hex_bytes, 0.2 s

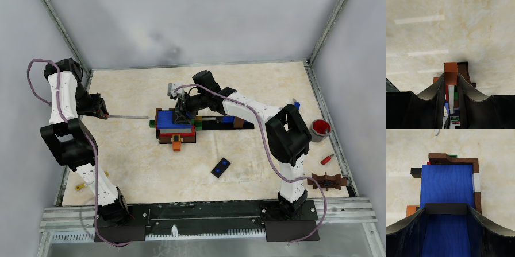R -103 801 531, -89 45 1, 0 -2 100, 50. L -374 779 525, 2 100 3, 5 -3 100, 14. Camera 963, -3 86 51, 100 4 0

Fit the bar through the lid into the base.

7FC800802800800800E467F67EA8E181C7FC7F2FFF
